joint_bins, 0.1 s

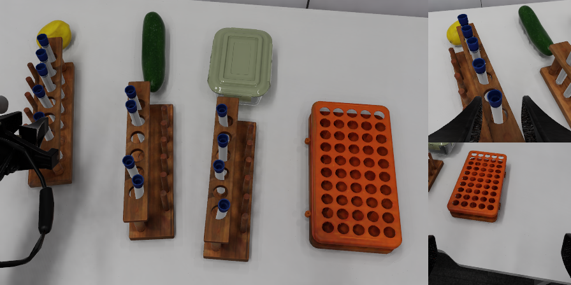R joints -4 0 -25 4 64 -8, 104 -292 231, 82 10 -57, 15 -99 4, 100. L joints -8 80 -23 0 -21 0, 345 260 150, 82 -11 -56, -14 -99 -1, 30. Camera 11 -25 739, 49 5 -87, 9 -100 0

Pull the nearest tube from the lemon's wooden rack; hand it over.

128 128 128 128 128 128 255 128 128 128 128 128 128 76
